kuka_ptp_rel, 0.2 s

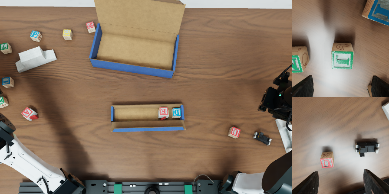R joints -26 92 73 -72 -1 -1, 247 -372 154, 0 0 -100, -44 -90 0, 49. L joints 44 130 111 -71 0 17, 312 562 77, 0 0 -100, 48 -88 0, 64. Camera 40 41 903, 32 -2 -95, 0 -100 2

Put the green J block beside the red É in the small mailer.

R: GRIP(50.5)
L: PTP_REL {A1 -0.55, A2 0.15, A3 -2.28, A4 2.21, A5 -0.18, A6 1.74}
L: GRIP(63.9)
